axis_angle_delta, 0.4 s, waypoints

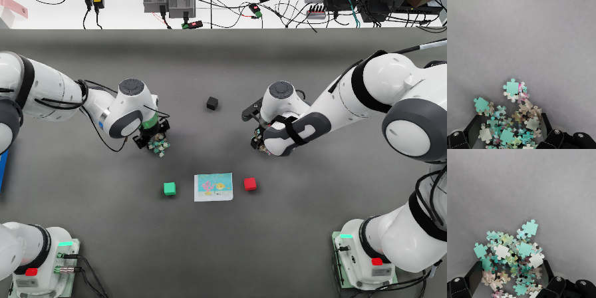R 389 -222 8, 0 -1 -100, 63 -78 1, 76. L 398 211 4, -3 0 -100, 64 -77 -2, 77. Camera -80 -29 1024, 40 -3 -92, -3 -100 2

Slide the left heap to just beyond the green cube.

right position: 0.1 -0.1 0.0; rotation: 0.58 0.16 0.80 0.8; gripper: 7.2
left position: 0.3 0.2 0.0; rotation: -0.69 0.26 0.68 0.2; gripper: 6.6
